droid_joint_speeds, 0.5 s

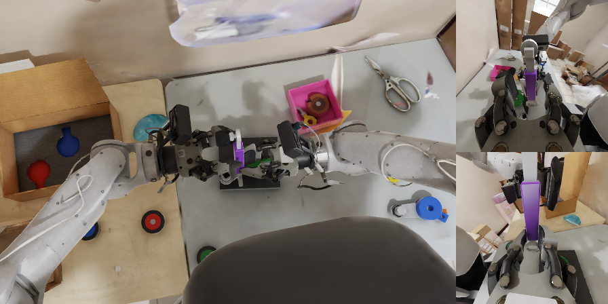R joints -16 -56 -36 -66 -35 -40 -57, 367 -24 177, 1 100 1, 96 0 -27, 22. L joints 41 -55 -17 -72 44 -53 23, 385 -9 242, 0 -100 0, -96 0 27, 51. Camera 183 36 1088, 23 -4 -97, -16 -99 0

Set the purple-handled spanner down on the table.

[0.00, 0.00, 0.00, 0.00, 0.00, 0.00, 0.00, 1.00, 0.01, 0.06, -0.01, 0.00, 0.04, -0.05, 0.05, 0.57]
